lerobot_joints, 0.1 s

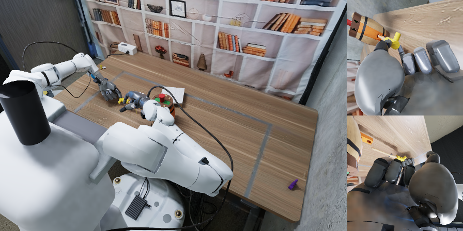R joints -30 -47 -62 -135 -14 -28 17, 362 144 171, -22 54 -81, -94 -34 3, 47, tips -66 -135 233, -63 -194 232, -28 -136 138, -7 -141 132, 7 -152 120. L joints 10 48 51 -49 -20 33 -76, 478 268 76, -47 -88 -2, 0 2 -100, 19, tips -62 152 219, -63 183 219, -32 148 125, -15 158 120, 5 162 111. Camera -231 -439 965, 60 31 -73, 46 -89 0
{"right_j1.pos": -29.8, "right_j2.pos": -47.3, "right_j3.pos": -61.6, "right_j4.pos": -135.1, "right_j5.pos": -13.7, "right_j6.pos": -27.7, "right_j7.pos": 16.7, "right_grip.pos": 50, "right_thumb_x.pos": -65.6, "right_thumb_y.pos": -135.4, "right_thumb_z.pos": 232.9, "right_index_x.pos": -63.0, "right_index_y.pos": -194.4, "right_index_z.pos": 232.2, "right_middle_x.pos": -28.2, "right_middle_y.pos": -136.2, "right_middle_z.pos": 137.6, "right_ring_x.pos": -6.8, "right_ring_y.pos": -141.0, "right_ring_z.pos": 132.5, "right_little_x.pos": 6.9, "right_little_y.pos": -152.1, "right_little_z.pos": 120.4, "left_j1.pos": 10.4, "left_j2.pos": 47.7, "left_j3.pos": 51.3, "left_j4.pos": -49.1, "left_j5.pos": -19.5, "left_j6.pos": 33.2, "left_j7.pos": -75.5, "left_grip.pos": 20, "left_thumb_x.pos": -62.0, "left_thumb_y.pos": 152.4, "left_thumb_z.pos": 218.6, "left_index_x.pos": -62.7, "left_index_y.pos": 182.5, "left_index_z.pos": 219.4, "left_middle_x.pos": -31.8, "left_middle_y.pos": 148.5, "left_middle_z.pos": 125.5, "left_ring_x.pos": -15.2, "left_ring_y.pos": 157.6, "left_ring_z.pos": 120.2, "left_little_x.pos": 4.6, "left_little_y.pos": 161.8, "left_little_z.pos": 111.1}

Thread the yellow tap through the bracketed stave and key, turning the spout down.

{"right_j1.pos": -29.8, "right_j2.pos": -47.3, "right_j3.pos": -61.6, "right_j4.pos": -135.1, "right_j5.pos": -13.7, "right_j6.pos": -27.7, "right_j7.pos": 16.7, "right_grip.pos": 53, "right_thumb_x.pos": -65.5, "right_thumb_y.pos": -135.7, "right_thumb_z.pos": 232.9, "right_index_x.pos": -62.8, "right_index_y.pos": -193.8, "right_index_z.pos": 232.2, "right_middle_x.pos": -28.2, "right_middle_y.pos": -136.2, "right_middle_z.pos": 137.6, "right_ring_x.pos": -6.8, "right_ring_y.pos": -141.0, "right_ring_z.pos": 132.5, "right_little_x.pos": 6.9, "right_little_y.pos": -152.1, "right_little_z.pos": 120.4, "left_j1.pos": 10.9, "left_j2.pos": 46.7, "left_j3.pos": 51.2, "left_j4.pos": -48.4, "left_j5.pos": -20.0, "left_j6.pos": 33.0, "left_j7.pos": -75.0, "left_grip.pos": 0, "left_thumb_x.pos": -62.1, "left_thumb_y.pos": 152.3, "left_thumb_z.pos": 218.6, "left_index_x.pos": -62.6, "left_index_y.pos": 182.5, "left_index_z.pos": 219.4, "left_middle_x.pos": -31.8, "left_middle_y.pos": 148.4, "left_middle_z.pos": 125.6, "left_ring_x.pos": -15.2, "left_ring_y.pos": 157.6, "left_ring_z.pos": 120.2, "left_little_x.pos": 4.6, "left_little_y.pos": 161.8, "left_little_z.pos": 111.0}
